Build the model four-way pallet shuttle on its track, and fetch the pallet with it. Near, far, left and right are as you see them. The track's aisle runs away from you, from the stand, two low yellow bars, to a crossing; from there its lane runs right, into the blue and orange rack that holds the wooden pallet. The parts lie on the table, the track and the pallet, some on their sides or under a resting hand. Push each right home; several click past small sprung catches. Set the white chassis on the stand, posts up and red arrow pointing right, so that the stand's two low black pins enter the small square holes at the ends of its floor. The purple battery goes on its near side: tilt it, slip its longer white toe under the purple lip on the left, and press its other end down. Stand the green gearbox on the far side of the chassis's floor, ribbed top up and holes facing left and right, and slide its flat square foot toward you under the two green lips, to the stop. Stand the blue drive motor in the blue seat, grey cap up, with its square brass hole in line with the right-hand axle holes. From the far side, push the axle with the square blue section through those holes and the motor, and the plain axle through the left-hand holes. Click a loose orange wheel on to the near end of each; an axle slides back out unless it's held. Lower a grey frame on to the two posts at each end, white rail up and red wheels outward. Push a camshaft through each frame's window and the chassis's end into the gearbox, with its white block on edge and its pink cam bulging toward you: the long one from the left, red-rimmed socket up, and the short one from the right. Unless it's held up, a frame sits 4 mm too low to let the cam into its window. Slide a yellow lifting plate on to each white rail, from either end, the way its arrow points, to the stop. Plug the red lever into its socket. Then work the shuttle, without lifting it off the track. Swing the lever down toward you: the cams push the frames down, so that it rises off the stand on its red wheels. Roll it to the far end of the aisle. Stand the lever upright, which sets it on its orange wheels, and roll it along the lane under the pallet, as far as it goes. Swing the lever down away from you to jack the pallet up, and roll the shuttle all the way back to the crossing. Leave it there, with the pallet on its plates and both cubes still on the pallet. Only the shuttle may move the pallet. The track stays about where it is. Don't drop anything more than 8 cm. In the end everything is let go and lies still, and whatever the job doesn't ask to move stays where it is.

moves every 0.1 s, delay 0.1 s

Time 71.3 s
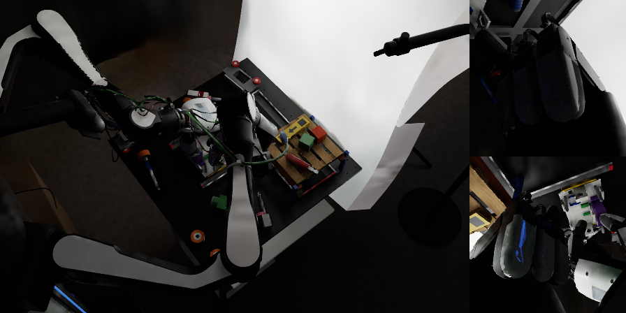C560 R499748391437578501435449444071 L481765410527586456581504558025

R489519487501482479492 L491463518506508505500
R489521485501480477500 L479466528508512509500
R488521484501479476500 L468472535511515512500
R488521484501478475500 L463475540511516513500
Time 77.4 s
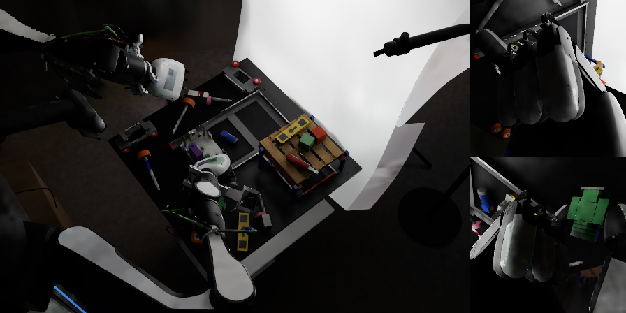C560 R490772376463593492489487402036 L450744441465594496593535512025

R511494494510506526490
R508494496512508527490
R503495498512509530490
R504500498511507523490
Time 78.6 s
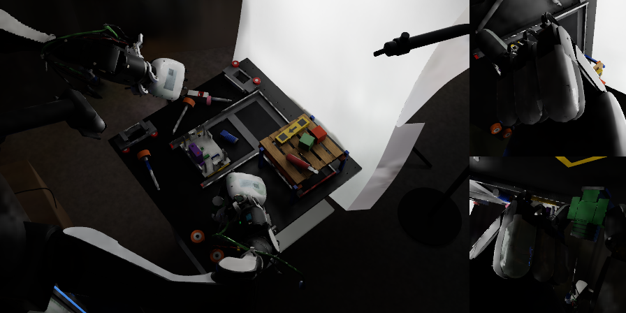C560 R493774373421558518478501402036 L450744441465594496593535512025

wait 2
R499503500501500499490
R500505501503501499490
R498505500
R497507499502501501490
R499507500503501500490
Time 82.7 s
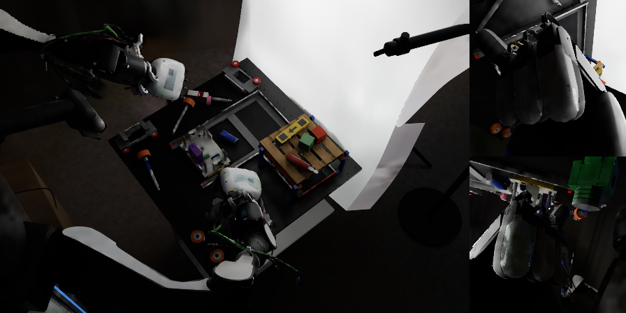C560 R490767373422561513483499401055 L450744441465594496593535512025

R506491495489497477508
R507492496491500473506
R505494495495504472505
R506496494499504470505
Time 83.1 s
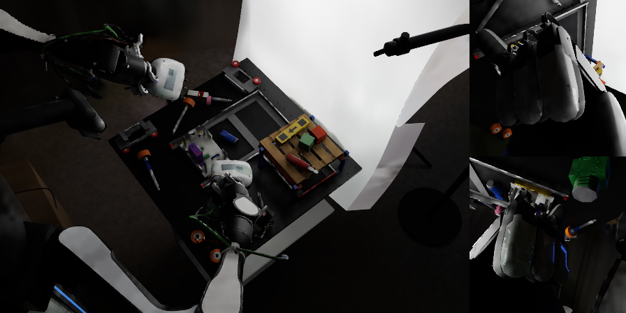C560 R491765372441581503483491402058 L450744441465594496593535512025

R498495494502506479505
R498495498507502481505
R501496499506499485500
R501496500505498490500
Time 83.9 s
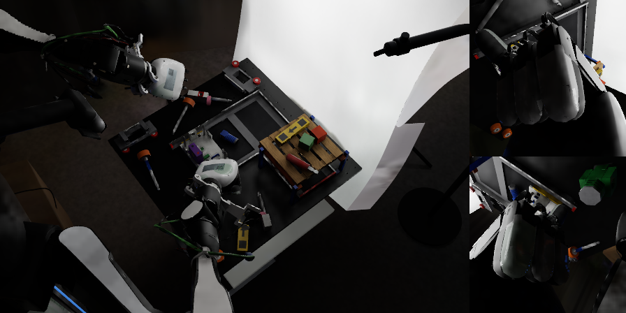C560 R491763371467594509476501403059 L450744441465594496593535512025

hold
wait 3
R503500506500500500483
R506500512500501501483
R503508512500502502489
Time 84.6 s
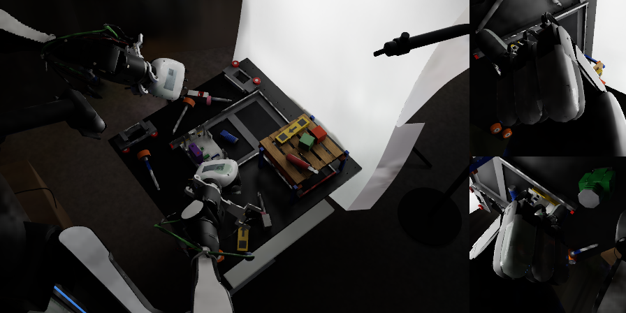C560 R493763371469595508476500403051 L450744441465594496593535512025

R500514508
R498515503
R499513502
R500511502
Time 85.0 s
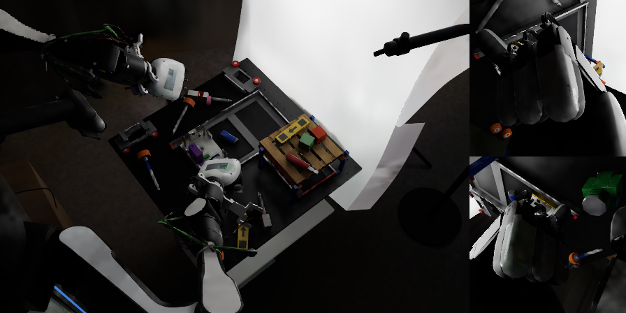C560 R492767373466594509474500403048 L450744441465594496593535512025

R501510501
R500509501
R500508501
R500508501
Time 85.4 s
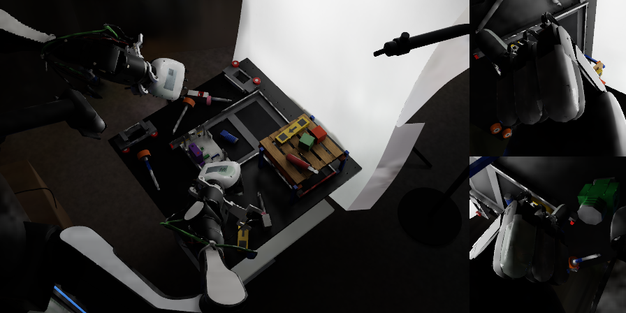C560 R493771373467594509475500403048 L450744441465594496593535512025

R500508501
R501506501500499500461
R500503502500499500461
R500501501500499499475
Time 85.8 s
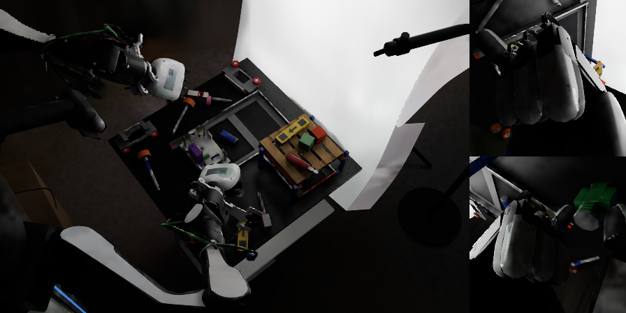C560 R493772374467594509475500403026 L450744441465594496593535512025

R500501501500500500485
R500501501500500500485
R500501500500500500485
hold
hold
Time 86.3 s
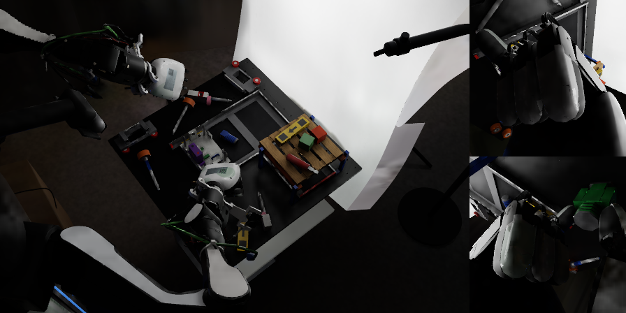C560 R493772374467594509475501403026 L450744441465594496593535512025

hold
hold
R499491500
R498481499499500501490
R497468504502498502490
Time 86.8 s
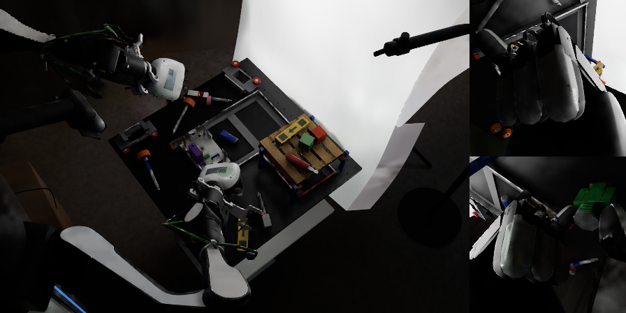C560 R492771373468595506477498403026 L450744441465594496593535512025

R496458510505496503490
R499458521508488501490
R498459530511484502490
R499472541508476499490
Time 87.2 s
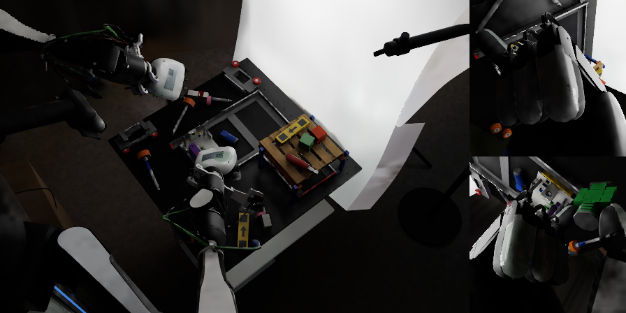C560 R491757380465593508492506400025 L450744441465594496593535512025

R498483549506473499490
R492492556503471501490
R486495560501470501490
R485501561498470499490
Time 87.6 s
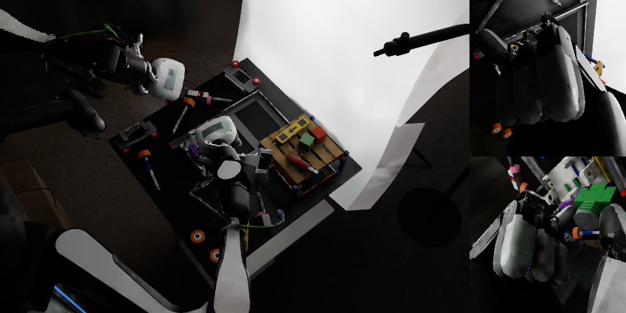C560 R492753397466594499528509404025 L450744441465594496593535512025

R485505561496471498490
R485514549494476498490
R483520538494481499490
R486522523496489500490
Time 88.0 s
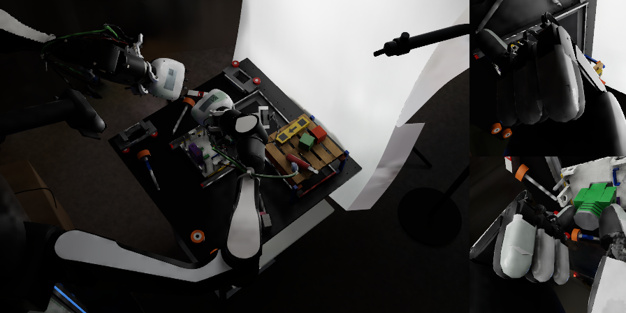C560 R490758415472595483556501417025 L450744441465594496593535512025

R489522512498496501490
R493518504
R497514501
R500506501
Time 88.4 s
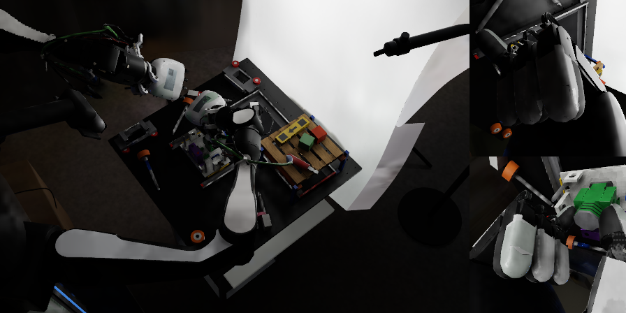C560 R487766417473594479560499420025 L450744441465594496593535512025

hold
R500497502
R500496502
R500497502
R500497501
R500497501
R501498501
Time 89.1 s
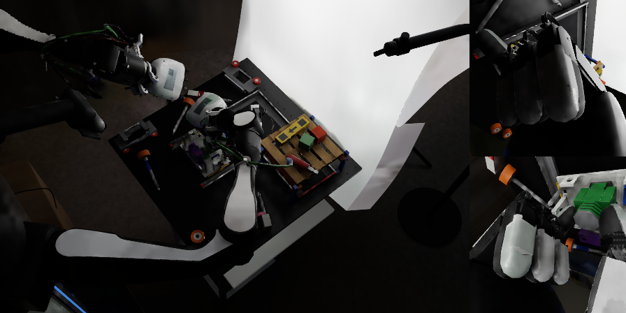C560 R487767418472594480559500419025 L450744441465594496593535512025

hold
hold
hold
R499503499500500498490
R497505499499500497490
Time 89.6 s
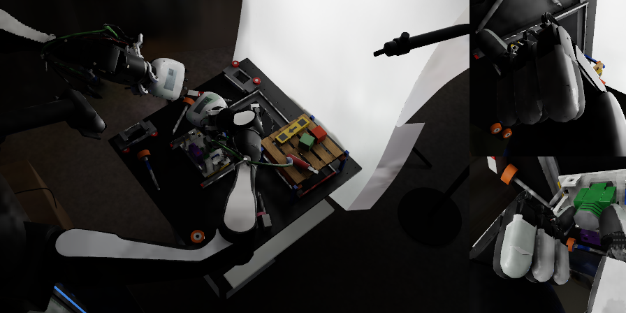C560 R487767418473594480559500419025 L450744441465594496593535512025

R497507499498500497490
R498506499
R498504500
R498503499
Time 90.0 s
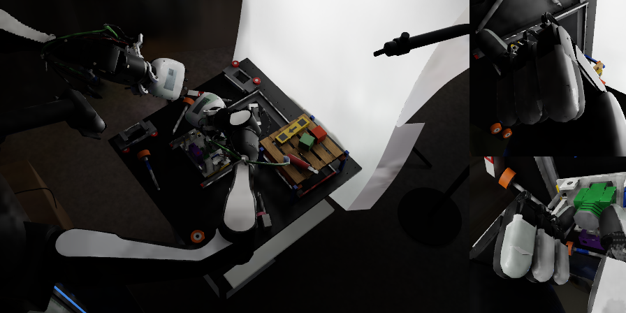C560 R487768418475595479558498419025 L450744441465594496593535512025

R499502499
R499502499
R499502499
R499502499
hold
R498501497
R498501495
R497501494
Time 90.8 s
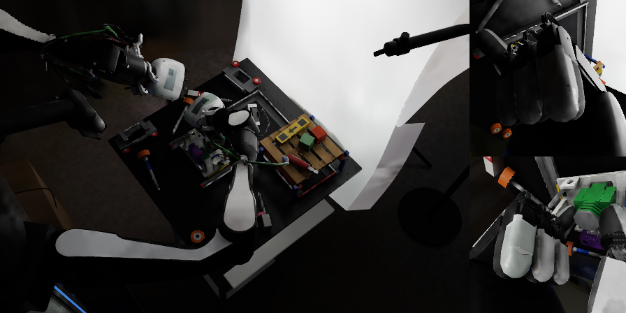C560 R486768418475595479559498419025 L450744441465594496593535512025

R497501494
R496501494
R494501493
R495502493
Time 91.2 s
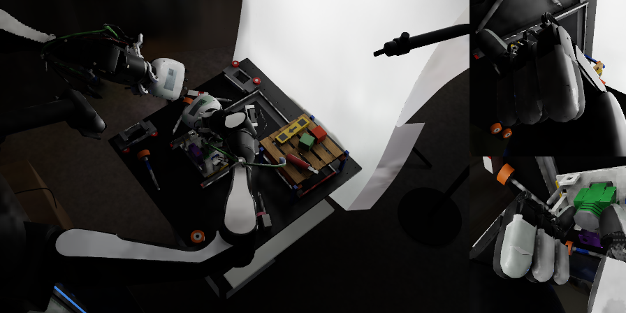C560 R485768417477595481558498418025 L450744441465594496593535512025

R493502492
R491502491
R493501493
R500500500500500500490
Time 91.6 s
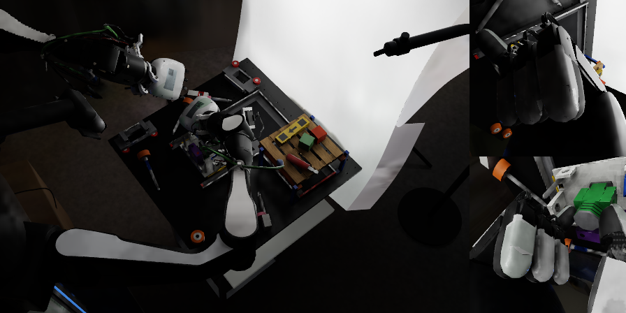C560 R483768415476595480558497419025 L450744441465594496593535512025

R500500500
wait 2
R502500501499500501490
R505500503
R504500504
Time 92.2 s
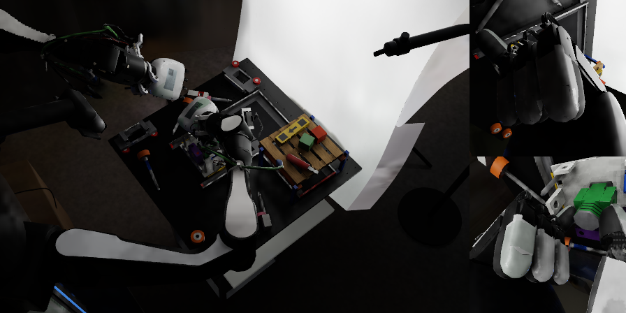C560 R483768415475594479558497419025 L450744441465594496593535512025

R503500503
R502500502
R502500502
R502500502
